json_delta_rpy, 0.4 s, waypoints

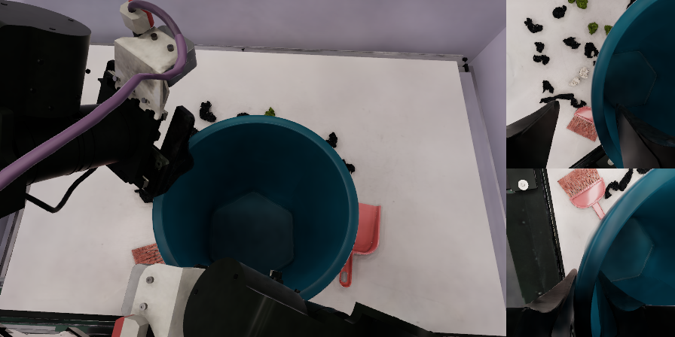R 131 34 335, 16 62 -77, 98 -15 9, 18. L 309 113 382, 52 -46 -72, -60 -80 8, 59. Camera 147 2 763, 34 1 -94, 4 -100 1

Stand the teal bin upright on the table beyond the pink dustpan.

{"right": {"position": {"x": 5.0, "y": -16.0, "z": -0.3}, "rotation": {"roll": -0.2, "pitch": -2.1, "yaw": -3.4}, "grip": 0.00}, "left": {"position": {"x": -11.8, "y": 14.6, "z": 26.2}, "rotation": {"roll": -7.0, "pitch": -9.2, "yaw": 0.0}, "grip": 0.71}}
